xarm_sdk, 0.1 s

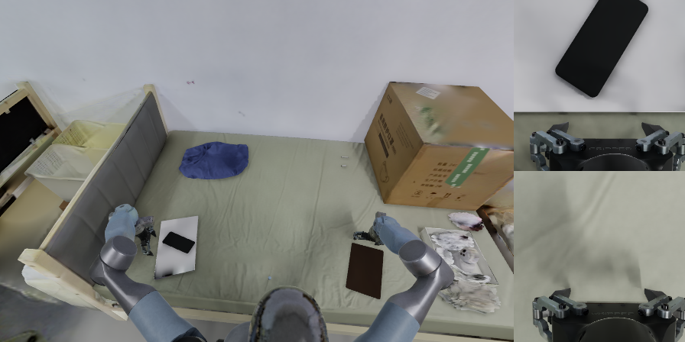R 613 -485 8, 25 -5 -97, -19 -98 0, 103. L 482 603 13, 3 -13 -99, -97 -22 0, 103. Camera -59 55 1233, 68 4 -74, 9 -100 2
right.set_servo_cartesian([613.2, -485.2, 8.3, 179.8, -14.9, -10.7])
right.set_gripper_position(850)
left.set_servo_cartesian([481.7, 603.2, 12.9, 180.0, -7.8, -77.0])
left.set_gripper_position(850)

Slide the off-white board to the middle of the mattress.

right.set_servo_cartesian([612.0, -485.8, 2.0, 179.8, -14.8, -10.7])
left.set_servo_cartesian([483.2, 601.6, 6.7, 180.1, -7.8, -77.2])
